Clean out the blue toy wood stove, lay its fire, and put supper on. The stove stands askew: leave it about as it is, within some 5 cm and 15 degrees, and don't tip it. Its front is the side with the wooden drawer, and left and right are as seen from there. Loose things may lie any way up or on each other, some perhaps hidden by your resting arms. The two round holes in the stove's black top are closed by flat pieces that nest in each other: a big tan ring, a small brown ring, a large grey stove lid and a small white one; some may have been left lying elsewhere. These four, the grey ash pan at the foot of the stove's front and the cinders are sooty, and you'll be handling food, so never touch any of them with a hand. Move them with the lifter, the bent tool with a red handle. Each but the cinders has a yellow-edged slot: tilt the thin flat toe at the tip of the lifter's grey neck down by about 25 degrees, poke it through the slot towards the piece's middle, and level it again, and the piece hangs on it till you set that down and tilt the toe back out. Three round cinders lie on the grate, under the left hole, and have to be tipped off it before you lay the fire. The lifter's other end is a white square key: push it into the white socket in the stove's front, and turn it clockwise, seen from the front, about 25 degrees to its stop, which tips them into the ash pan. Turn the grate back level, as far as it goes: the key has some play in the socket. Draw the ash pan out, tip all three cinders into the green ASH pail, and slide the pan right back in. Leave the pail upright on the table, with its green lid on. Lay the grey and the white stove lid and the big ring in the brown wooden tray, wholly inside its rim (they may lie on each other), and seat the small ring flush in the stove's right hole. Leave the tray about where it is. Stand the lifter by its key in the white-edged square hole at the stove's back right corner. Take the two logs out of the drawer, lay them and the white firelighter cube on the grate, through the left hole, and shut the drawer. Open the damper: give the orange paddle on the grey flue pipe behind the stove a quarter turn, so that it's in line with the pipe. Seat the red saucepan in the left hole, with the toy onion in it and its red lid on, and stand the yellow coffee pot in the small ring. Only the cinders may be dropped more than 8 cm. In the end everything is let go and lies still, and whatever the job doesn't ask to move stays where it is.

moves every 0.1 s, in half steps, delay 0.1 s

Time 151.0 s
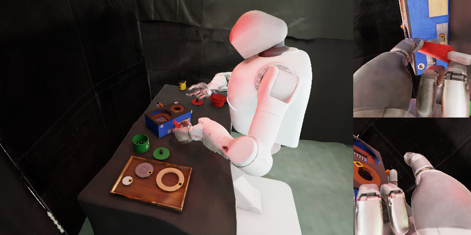C535 R520649529418477448529404496030e647641566 L504677476487536592434566465013e564626370

L496492505490500491490
L494492505490500493490
L494492506490500493490e466478508
L494492506490500491490e462472509
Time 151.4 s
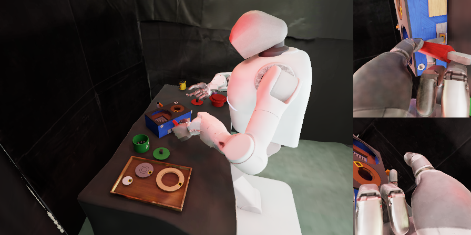C535 R520649529418477448529404496030e647641566 L504676477490544589438568460013e560624371

L492490506490500493490
L494492506490500493490
L492490506490500493490e440434517
L490490505490500493490
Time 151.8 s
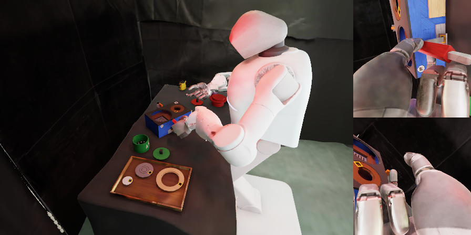C535 R520649529418477448529404496030e647641566 L503675478493552585443568454013e550616374

L493488504491500495490
L497490503493500496490e473460515
L497490503495500496490
L495492503497500497490
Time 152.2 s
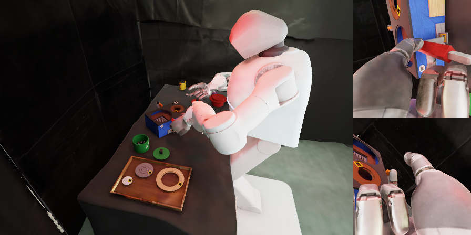C535 R520649529418477448529404496030e647641566 L502673479496557582446568450013e542606377

L501490498
L504486495501500502490e495474496
L504486493503500503490e497474495
L502486492503500503490
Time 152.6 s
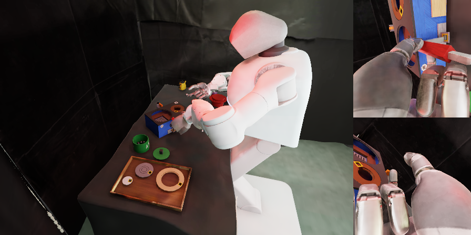C535 R520649529418477448529404496030e647641566 L502671478496557582446568450013e540601377

L504488493503500503490
L504488493503500503490
L501492496e499484498
Le495484503
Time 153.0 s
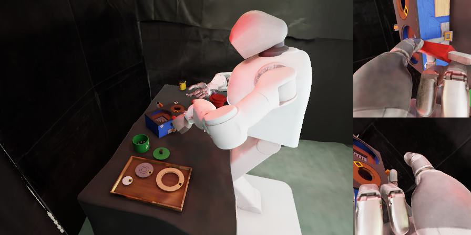C535 R520649529418477448529404496030e647641566 L503668477495555583445568451013e541599375

hold
hold
hold
L517478513508514507490e510498488
L561424541524542524490e527494466
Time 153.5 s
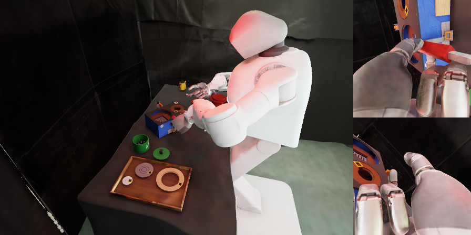C535 R520649529418477448529404496030e647641566 L504667478496554584443568454013e541597375

L599386551536560534490e539490453
L586408535530546526490e534490462
L535464509512518510490e515496486
L506496500
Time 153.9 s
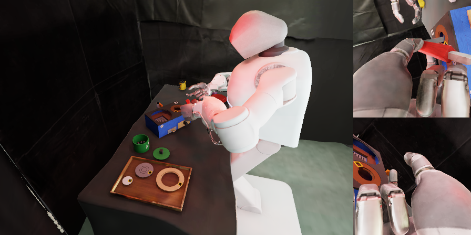C535 R520649529418477448529404496030e647641566 L520648486517537591421560490013e547596368

hold
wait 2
L489504507503506503490e494504506
L470512524510518509490e483516520
L460516534514526510490e479524529
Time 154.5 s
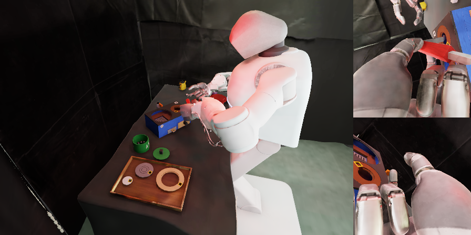C535 R520649529418477448529404496030e647641566 L518649488521535591419558496013e547596369

L472512525513520506490e482520524
L491506510506508502490e493508510
hold
hold
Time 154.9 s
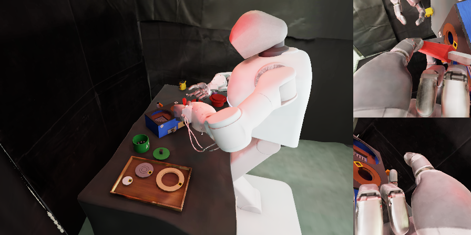C535 R520649529418477448529404496030e646641566 L513651492530530591417555509013e544599373

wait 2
R496498499501500502500e498502499
R489494496506498506500e489502503
R481488492515498511500e477500508
R473482486526498516500e467500511
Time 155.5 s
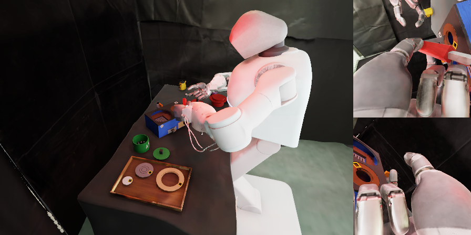C535 R518648529419477446532406492030e644641567 L513651492530530591417555509013e544599373

R466474481533496521500e458498514
R463466476538496526500e450494518
R461458471544494532500e443488522
R462452466552492537500e439482523
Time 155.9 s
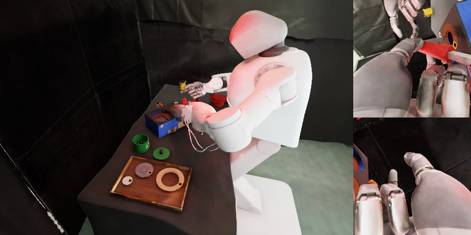C535 R511642524425479438549418469030e635640570 L513651492530530591417555509013e544599373

R467448458556490542500e436476524
R473446452561488548500e434470526
R480446448564486551500e436462526
R489450447565484553500e438454525
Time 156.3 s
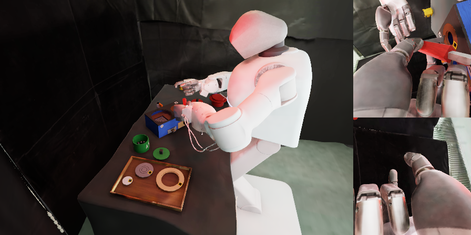C535 R505631514437486424574460446030e621634575 L513651492530530591417555509013e544599373

R500458446567480556500e442448524
R510472447567478554500e447444523
R517488453568476552500e454440521
R522504463568474552500e461438519
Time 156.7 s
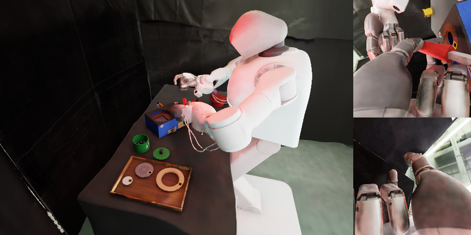C535 R506624501452507412586522455030e609623581 L513651492530530591417555509013e544599373

R527518475567474548500e468436517
R526530489564474543500e474438515
R524538503560474537500e481442513
R523542515555476531500e486446510
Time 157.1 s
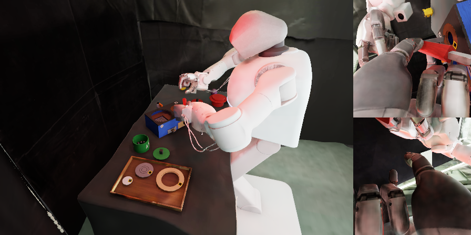C535 R512630496464537414576565496030e602610584 L513651492530530591417555509013e544599373

R520542525549478525500e491450510
R516538530542482521500e496458507
R512532529535486517500e498468506
R508522523526490512500e499476504
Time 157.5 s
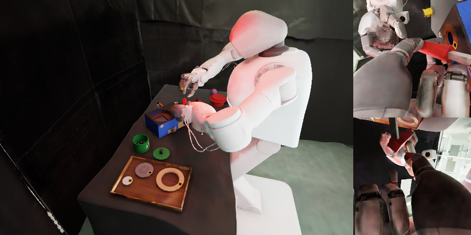C535 R516639502467559426561573531030e600600586 L513651492530530591417555509013e544599373

R504512514513494506500e499486502
R500504506e500496500
R499500502
hold
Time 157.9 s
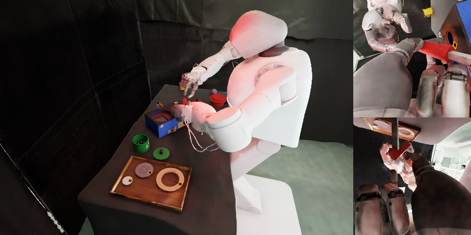C535 R517641504468564431557572540030e600597586 L513651492530530591417555509013e544599373

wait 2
R498504493
R495510488502502501500
R496508493
R498508493
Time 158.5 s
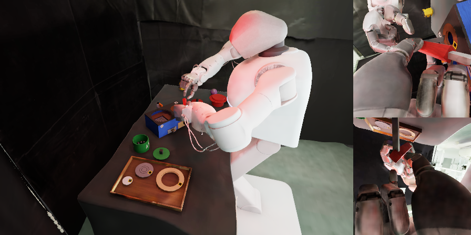C535 R516642503467565431557572540030e599598586 L513651492530530591417555509013e544599373

R495510490
R497508491
R497508491
R496508493
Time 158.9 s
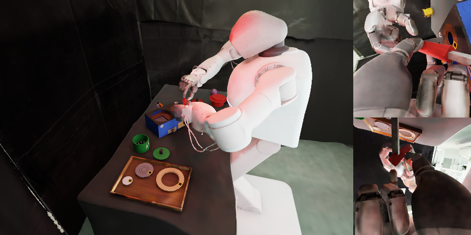C535 R516644501467565431557572540030e598598585 L513651492530530591417555509013e544599373

R496508493
R498506493
R498506493
R497506495
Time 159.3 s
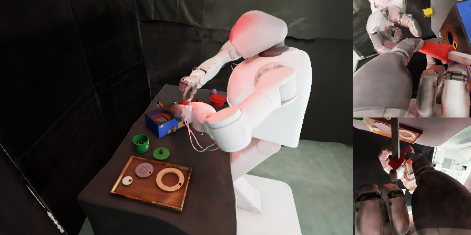C535 R515645499467565431557572540030e596599584 L513651492530530591417555509013e544599373

R497506495
R497504497
R497504497
R497506495e502514499
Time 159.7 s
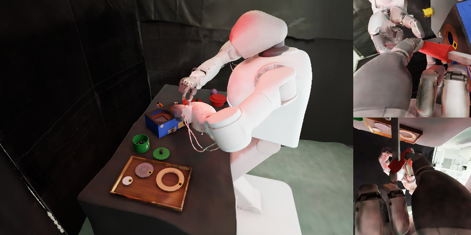C535 R514646499467565431557572540030e595600584 L513651492530530591417555509013e544599373

R497506495e502514499
R499506496
R497504495
R497504495
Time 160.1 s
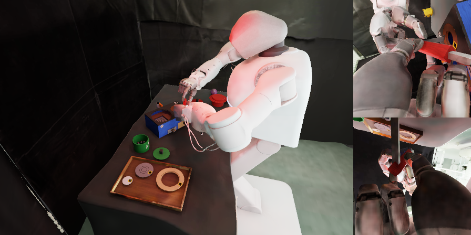C535 R514647497467565431557572540030e595602583 L513651492530530591417555509013e544599373

R497506495
R497506495
R499502498500500500469
R500500500500500500469
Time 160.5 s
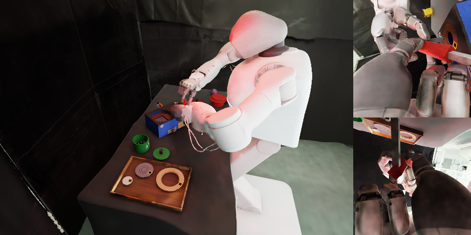C535 R514648496467565431557572540023e594602583 L513651492530530591417555509013e544599373

R500500500500502500488
R500500500500502500488
R498500501500500500488
hold
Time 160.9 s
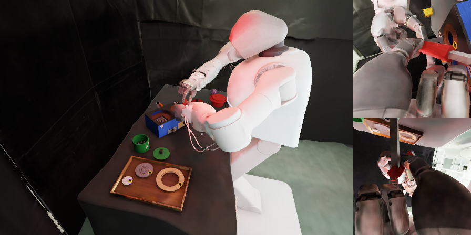C535 R514648496467565432557572540015e594602583 L513651492530530591417555509013e544599373

hold
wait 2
L500500500500500500526
L500500500500500500526
L500498500500500500516
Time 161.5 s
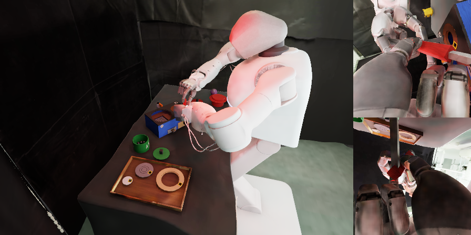C535 R513648496467565432557572540015e594602582 L513651492530530591417555509024e544599373

hold
hold
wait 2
L496498493
L494496486
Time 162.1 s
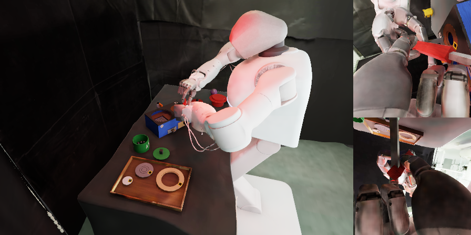C535 R513648497467565432557572540015e594602582 L513651492530530590417555509033e544599372

L495496488
L495496488
L496494486
L495494488
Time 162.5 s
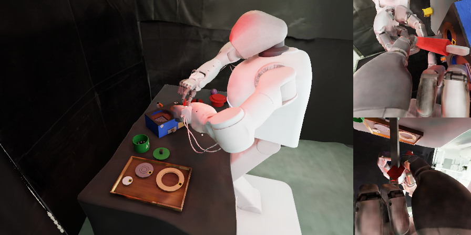C535 R513648497467565432557572540015e594602582 L512650489530530590417555509033e545598370

L496496493
L498496493
L497496491
L497496491
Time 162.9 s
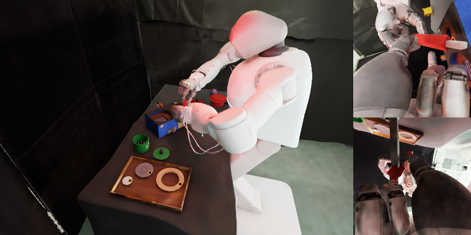C535 R513648497467565432557572540015e594602582 L512649487530530590417555509033e546597369

L496496493
L496496493
L498496493
L497498495
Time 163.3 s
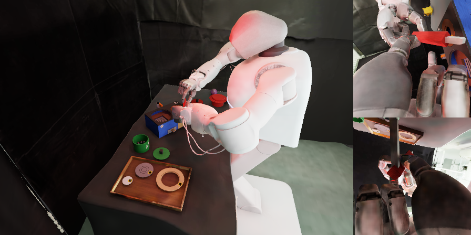C535 R513648497467565432557572540015e594602582 L511649485530530590417555509033e547597368

L497498495
L497498495
L497496495
L498496493
